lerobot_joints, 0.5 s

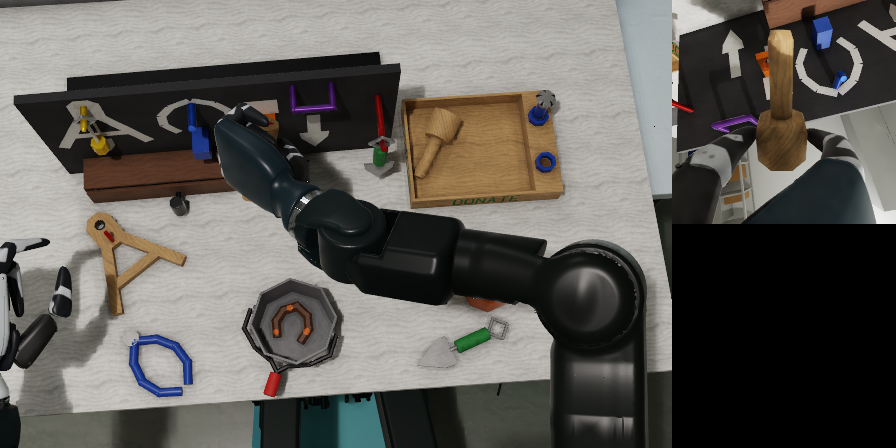R joints -110 -21 100 9 -41 7 22, 559 95 281, 75 4 -66, 12 97 20, 41, tips -6 61 201, 1 118 198, -12 80 139, -35 88 135, -57 99 133. L joints -8 43 13 -22 19 1 -6, 443 337 244, 62 -70 -35, 73 36 58, 30, tips -16 81 184, -7 164 173, 5 111 123, 28 117 119, 51 127 115. Camera 150 28 1231, 30 -2 -95, -6 -100 0
{"right_j1.pos": -109.5, "right_j2.pos": -21.0, "right_j3.pos": 99.5, "right_j4.pos": 8.7, "right_j5.pos": -40.6, "right_j6.pos": 7.5, "right_j7.pos": 22.3, "right_grip.pos": 43, "right_thumb_x.pos": -5.5, "right_thumb_y.pos": 61.5, "right_thumb_z.pos": 201.2, "right_index_x.pos": 0.6, "right_index_y.pos": 117.7, "right_index_z.pos": 198.5, "right_middle_x.pos": -12.0, "right_middle_y.pos": 80.3, "right_middle_z.pos": 138.7, "right_ring_x.pos": -34.9, "right_ring_y.pos": 88.4, "right_ring_z.pos": 134.7, "right_little_x.pos": -57.2, "right_little_y.pos": 99.3, "right_little_z.pos": 133.5, "left_j1.pos": -7.5, "left_j2.pos": 43.4, "left_j3.pos": 12.6, "left_j4.pos": -22.3, "left_j5.pos": 19.3, "left_j6.pos": 0.6, "left_j7.pos": -6.0, "left_grip.pos": 31, "left_thumb_x.pos": -15.9, "left_thumb_y.pos": 81.3, "left_thumb_z.pos": 183.7, "left_index_x.pos": -7.0, "left_index_y.pos": 164.2, "left_index_z.pos": 172.9, "left_middle_x.pos": 4.9, "left_middle_y.pos": 110.9, "left_middle_z.pos": 123.2, "left_ring_x.pos": 28.0, "left_ring_y.pos": 116.9, "left_ring_z.pos": 118.5, "left_little_x.pos": 51.2, "left_little_y.pos": 127.1, "left_little_z.pos": 114.9}

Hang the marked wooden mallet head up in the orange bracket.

{"right_j1.pos": -105.6, "right_j2.pos": -7.8, "right_j3.pos": 113.1, "right_j4.pos": 14.0, "right_j5.pos": -73.3, "right_j6.pos": 19.9, "right_j7.pos": 45.4, "right_grip.pos": 0, "right_thumb_x.pos": -5.5, "right_thumb_y.pos": 61.4, "right_thumb_z.pos": 201.2, "right_index_x.pos": 0.7, "right_index_y.pos": 118.4, "right_index_z.pos": 198.7, "right_middle_x.pos": -12.0, "right_middle_y.pos": 80.3, "right_middle_z.pos": 138.7, "right_ring_x.pos": -34.9, "right_ring_y.pos": 88.4, "right_ring_z.pos": 134.6, "right_little_x.pos": -57.2, "right_little_y.pos": 99.3, "right_little_z.pos": 133.5, "left_j1.pos": -7.5, "left_j2.pos": 43.4, "left_j3.pos": 12.6, "left_j4.pos": -22.3, "left_j5.pos": 19.3, "left_j6.pos": 0.6, "left_j7.pos": -6.0, "left_grip.pos": 37, "left_thumb_x.pos": -15.9, "left_thumb_y.pos": 81.7, "left_thumb_z.pos": 183.9, "left_index_x.pos": -7.0, "left_index_y.pos": 163.9, "left_index_z.pos": 172.8, "left_middle_x.pos": 4.9, "left_middle_y.pos": 110.9, "left_middle_z.pos": 123.2, "left_ring_x.pos": 28.0, "left_ring_y.pos": 116.9, "left_ring_z.pos": 118.5, "left_little_x.pos": 51.2, "left_little_y.pos": 127.1, "left_little_z.pos": 114.9}
